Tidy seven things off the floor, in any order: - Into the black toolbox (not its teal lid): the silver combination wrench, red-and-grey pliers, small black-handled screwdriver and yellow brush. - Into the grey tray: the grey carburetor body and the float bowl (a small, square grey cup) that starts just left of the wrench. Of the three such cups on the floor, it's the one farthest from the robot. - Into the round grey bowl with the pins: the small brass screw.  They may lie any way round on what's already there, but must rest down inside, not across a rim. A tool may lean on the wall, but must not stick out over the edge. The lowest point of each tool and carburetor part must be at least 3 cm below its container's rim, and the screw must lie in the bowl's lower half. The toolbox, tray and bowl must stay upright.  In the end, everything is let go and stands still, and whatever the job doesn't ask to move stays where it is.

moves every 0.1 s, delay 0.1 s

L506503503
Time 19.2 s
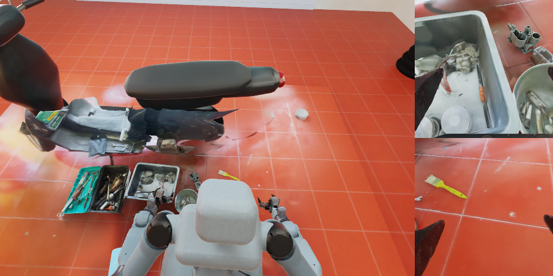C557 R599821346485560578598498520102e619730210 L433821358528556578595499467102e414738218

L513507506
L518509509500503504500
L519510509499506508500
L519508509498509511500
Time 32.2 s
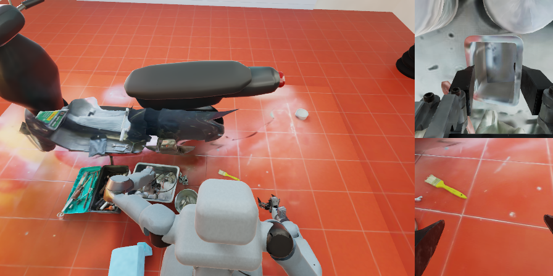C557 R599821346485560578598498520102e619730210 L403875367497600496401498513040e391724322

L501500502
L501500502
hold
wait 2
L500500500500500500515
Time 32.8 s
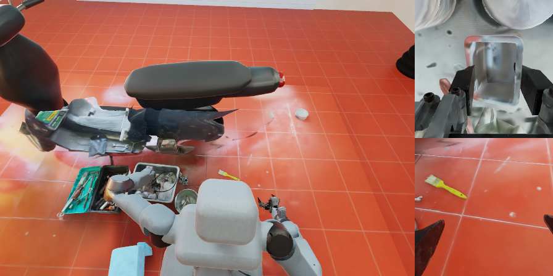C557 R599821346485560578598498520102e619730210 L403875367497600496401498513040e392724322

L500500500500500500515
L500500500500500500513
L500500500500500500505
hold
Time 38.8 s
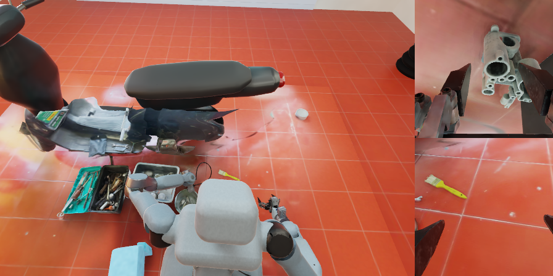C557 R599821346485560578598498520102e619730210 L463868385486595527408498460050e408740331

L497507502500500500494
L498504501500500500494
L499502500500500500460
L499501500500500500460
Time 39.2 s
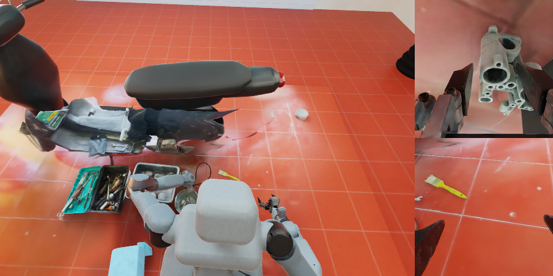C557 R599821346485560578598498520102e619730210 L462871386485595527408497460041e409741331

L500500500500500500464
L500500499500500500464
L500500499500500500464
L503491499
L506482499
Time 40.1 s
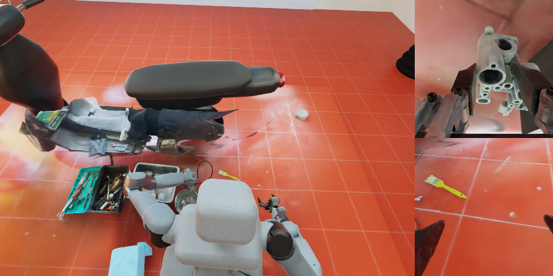C557 R599821346485560578598498520102e619730210 L467858384485595527408497460038e406737332

hold
hold
L500498502
L500498502
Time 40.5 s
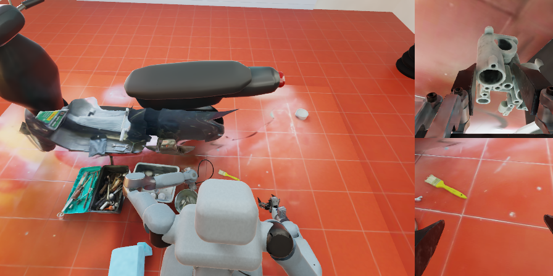C557 R599821346485560578598498520102e619730210 L468856384485595527408497460038e406737331

L500498502
L500498502
L500499502
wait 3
L502490497
L503480494
L505467490500497499490
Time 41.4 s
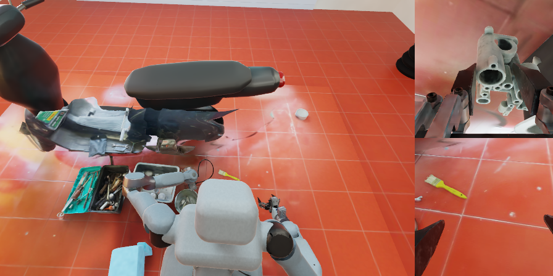C557 R599821346485560578598498520102e619730210 L467854384485595527408497460038e405736331

L506460487499493498490
L500455485499490498490
L493454485499489498490
L482464487499490498490
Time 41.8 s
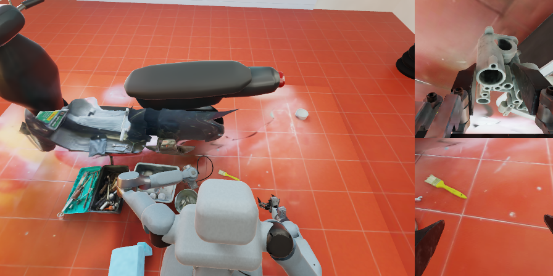C557 R599821346485560578598498520102e619730210 L466838379483596523414497450038e400731329

L477474490500490498490
L472486492500490499490
L472493493499491499490
L471498495499491499490
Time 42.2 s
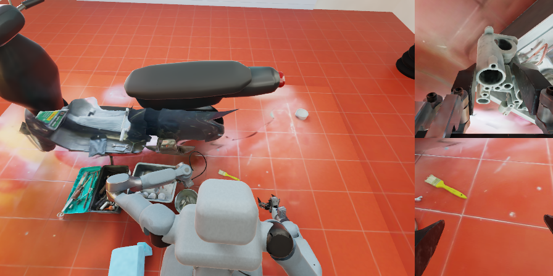C557 R599821346485560578598498520102e619730210 L457829376481596520422498438038e392724323

L469502496499490499490
L469505497499489499490
L468507498499489500490
L469508498499489500490
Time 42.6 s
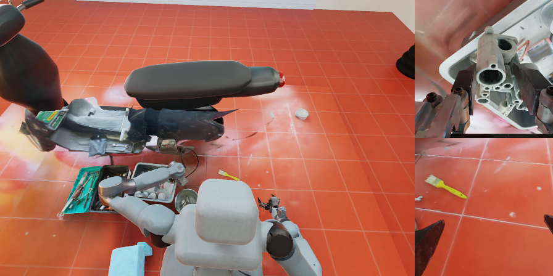C557 R599821346485560578598498520102e619730210 L445829376480597516431498428038e387721317

L469509498499489500490
L467509498500489500490
L467509498500489501490
L467509497499489501490
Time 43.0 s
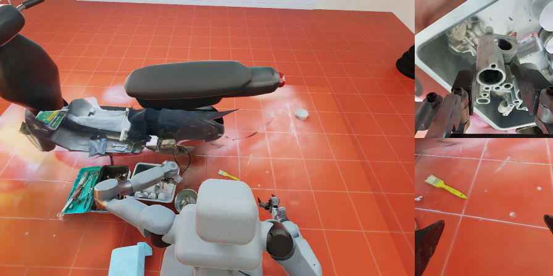C557 R599821346485560578598498520102e619730210 L433832377478597513442498418038e385719314

L469509498499489500490
L467510499500489501490
L467511499500489501490
L468512497500489501490
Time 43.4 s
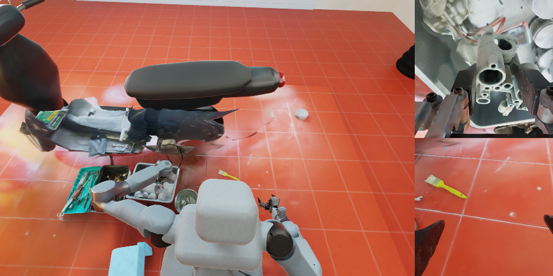C557 R599821346485560578598498520102e619730210 L421835377476597509455497411038e383718311

L468512498500489501490
L469515498500489501490
L469516498500490501490
L471519497499490502490
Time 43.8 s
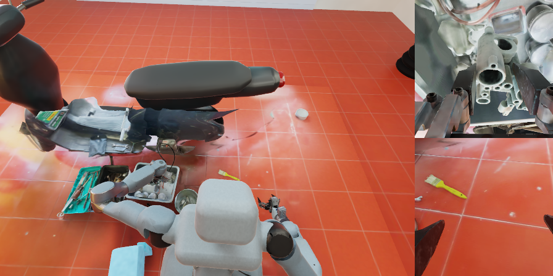C557 R599821346485560578598498520102e619730210 L409840378474596506469497405038e383719310

L474521497499490502490
L477524498500491501490
L476525497500491501490e505516499
L479527496500491502490e508520500
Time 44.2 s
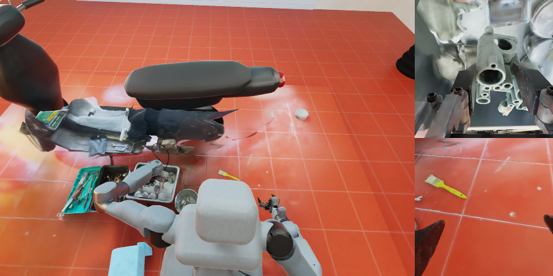C557 R599821346485560578598498520102e619730210 L400848379472596503481497402038e385722311

L484530497500492502490
L489529497500493501490
L491525497500494501490
L493520497500495501490
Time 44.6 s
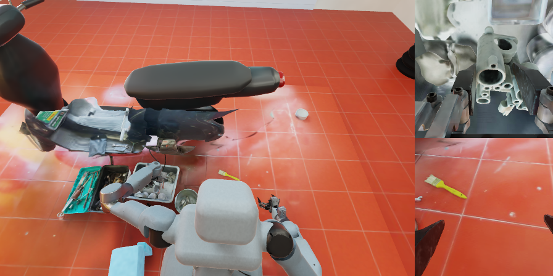C557 R599821346485560578598498520102e619730210 L395859379471596500491498400038e388729312

L496512497499497501490
L497510497
L498511498500498500490
L498511497
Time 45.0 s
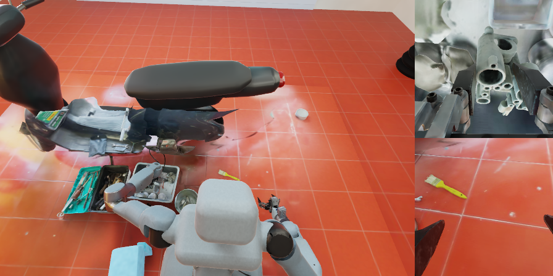C557 R599821346485560578598498520102e619730210 L393863380470595499494497400038e390733313

L498510496
L499509497
L499510498500499501490
L500510498e505511498
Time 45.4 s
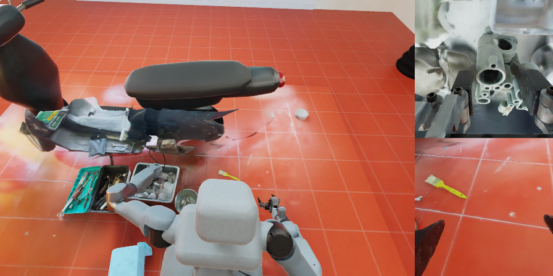C557 R599821346485560578598498520102e619730210 L393867380470595499495498400038e392735314

L499507497e504509497
L499504496
L498502497
L499502498
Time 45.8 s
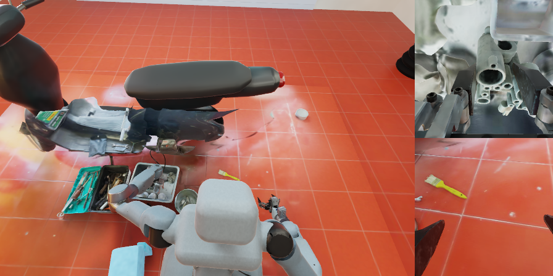C557 R599821346485560578598498520102e619730210 L393869379469595499496498400038e393737313

L499502497
L500501498
hold
hold
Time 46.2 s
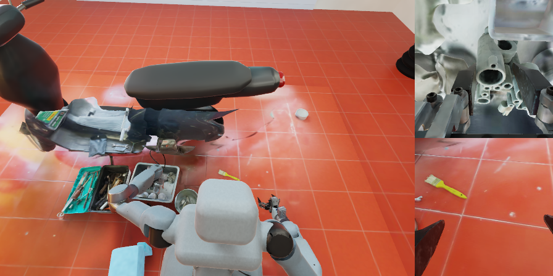C557 R599821346485560578598498520102e619730210 L393869379469595499496498400038e393737313

hold
L500500500500499500514
L500500500500499500511
L500500500500500500510
hold
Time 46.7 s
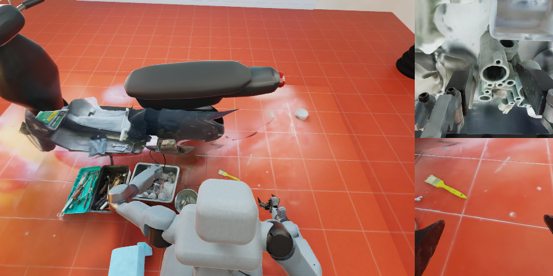C557 R599821346485560578598498520102e619730210 L393869379469595499497498400046e393737313

hold
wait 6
L503491498
L506481496
L509471488499504500500
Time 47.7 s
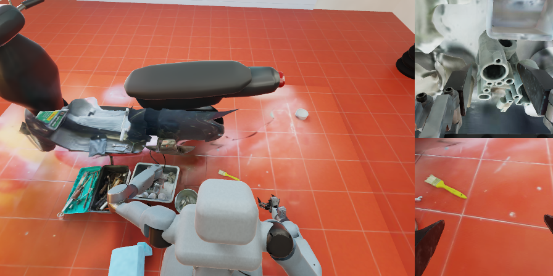C557 R599821346485560578598498520102e619730210 L393867378469595498497497400048e392736312

L510467482498508499500
L511467475497511499500
L510468473497512499500
L511471471498512498492
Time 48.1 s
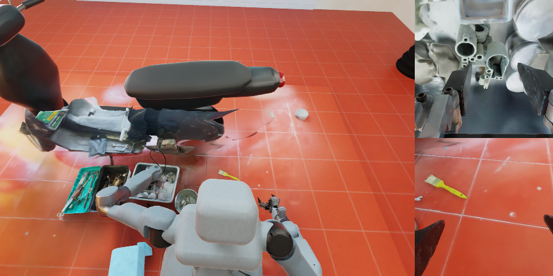C557 R599821346485560578598498520102e619730210 L395854369469595499486494401048e384726306

L509472471499512498492e484472472
L508474469500512498494e486471471
L509475468500512498500
L508476469501511498500
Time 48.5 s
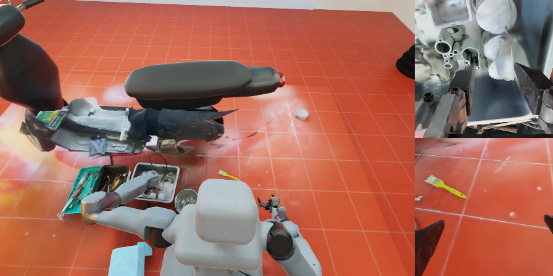C557 R599821346485560578598498520102e619730210 L397843357471596503470493405041e378713296

L509478469502510498500
L507484467503509498492
L507488466503508497492
L506497466503507498494
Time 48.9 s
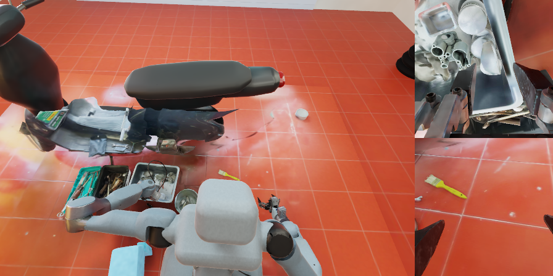C557 R599821346485560578598498520102e619730210 L399835345474596511457498410037e374699288

L505504468504506498500
L505516472504505498500
L502523476504505498500
L502529484504504498500
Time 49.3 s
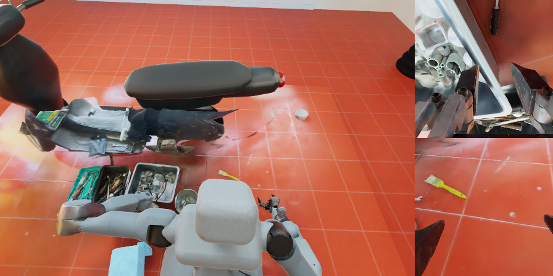C557 R599821346485560578598498520102e619730210 L400838335479596520449506414033e374693285

L498530487505503498500
L498531493506503498500
L496532493505502499500
L497519496
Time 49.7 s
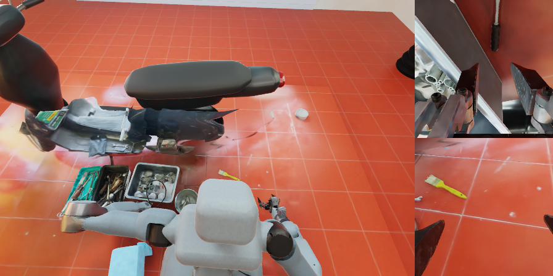C557 R599821346485560578598498520102e619730210 L401849332484595528446516418033e374699286

L496517497502501500500
L497518500504501499500
L498520497503501499500
L496512497
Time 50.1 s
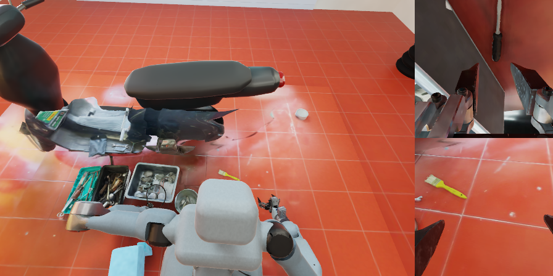C557 R599821346485560578598498520102e619730210 L401857331486593533444520419033e375705288

L497509499
L499509501501500500500
L500510500
L498509499501500500500
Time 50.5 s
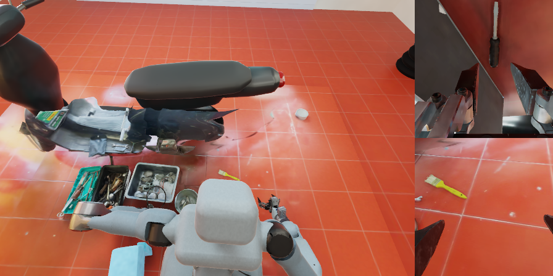C557 R599821346485560578598498520102e619730210 L401861331487593534444522420033e375709288

L498508499e501508495
L498508499501500500500e501508494
L499508499
L499505500
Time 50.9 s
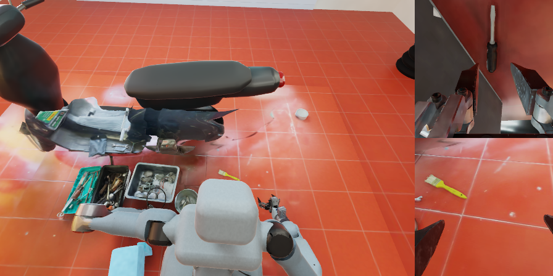C557 R599821346485560578598498520102e619730210 L401864330487593535444523420033e376712287

L500502501
hold
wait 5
L499503501
L499505503
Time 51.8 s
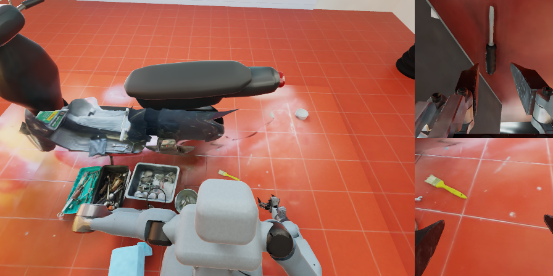C557 R599821346485560578598498520102e619730210 L400865331487593536444523420033e376713287

L499505503
L498505504
L498506504
L498505504
